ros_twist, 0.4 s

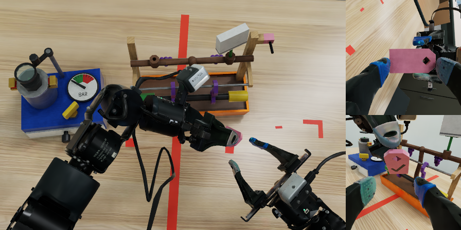R 250 -128 167, 65 75 13, 74 -66 11, 46. L 275 -94 183, -5 -88 -47, -47 -39 79, 59. Camera 54 -15 910, 33 2 -94, 6 -100 0

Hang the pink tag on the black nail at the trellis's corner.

right_twist: {linear: {x: 0.012, y: 0.012, z: 0.005}, angular: {x: 0.02, y: 0.00, z: -0.01}}
right_gripper: {position: 0.046}
left_twist: {linear: {x: 0.000, y: -0.001, z: 0.001}, angular: {x: -0.02, y: 0.00, z: -0.02}}
left_gripper: {position: 0.019}
